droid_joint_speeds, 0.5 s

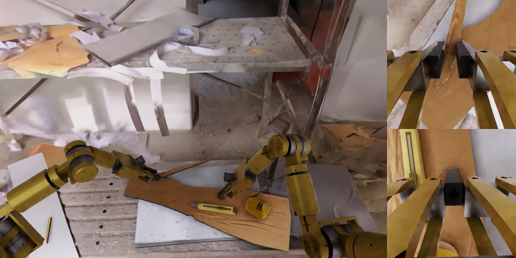R joints -55 95 98 -83 9 104 -63, 517 -95 35, 17 36 -92, 97 -23 8, 0. L joints 31 66 -35 -82 -53 70 -3, 589 164 75, 35 -46 -81, -84 -54 -6, 16. Camera -43 3 935, 72 0 -69, -1 -100 -2

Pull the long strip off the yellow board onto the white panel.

[0.22, -0.12, 0.04, -0.25, 0.11, 0.49, 0.06, 0.56, 0.47, -0.44, -0.25, -0.70, 0.53, 0.23, -0.88, 0.87]
